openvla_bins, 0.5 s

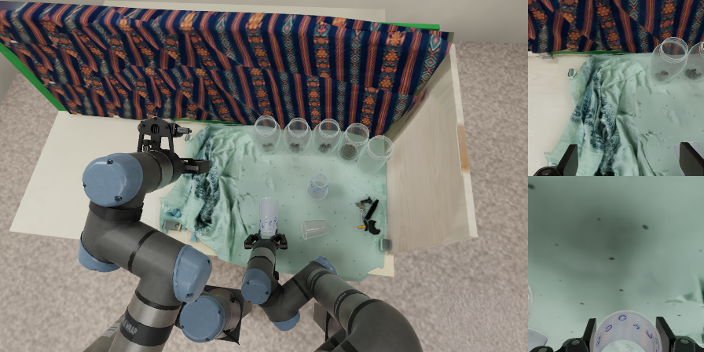R 16 199 1032, 12 -28 95, -99 3 13, 55. L -196 -35 736, 10 -13 99, 99 8 -9, 88. Camera 1097, -6 -35 -93

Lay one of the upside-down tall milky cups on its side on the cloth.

127 134 132 141 123 129 160 128 128 128 128 128 128 255
